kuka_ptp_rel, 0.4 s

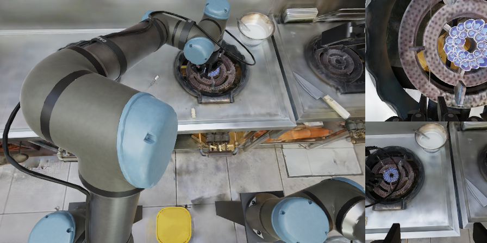R joints -74 -54 -110 -78 82 16, 376 -377 430, 49 -2 -87, -3 -100 0, 88. L joints -117 -127 -79 -66 90 -36, 563 -133 69, 0 0 -100, 15 -99 0, 16. Camera 70 -1 766, 37 -4 -93, -5 -100 2

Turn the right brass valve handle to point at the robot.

L: PTP_REL {A1 -2.19, A2 1.01, A3 -1.93, A4 0.95, A5 -0.14, A6 -5.32}
